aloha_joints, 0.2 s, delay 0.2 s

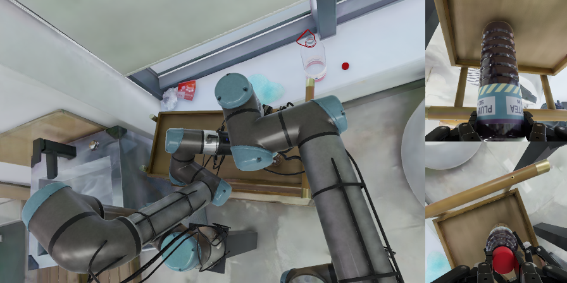R joints 108 -96 105 -97 -89 -51, 365 10 521, -5 1 -100, -93 36 5, 30. L joints 63 -87 145 -189 -133 36, 359 16 431, 10 -82 -56, 99 16 -5, 60. Camera 139 -187 1347, 23 39 -89, 11 -92 -37
[1.091, -1.514, 2.534, -3.294, -2.322, 0.622, 0.68, 1.894, -1.674, 1.832, -1.688, -1.546, -0.881, 0.34]

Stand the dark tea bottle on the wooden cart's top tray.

[1.091, -1.514, 2.534, -3.294, -2.322, 0.622, 0.24, 1.896, -1.671, 1.839, -1.697, -1.546, -0.557, 0.00]
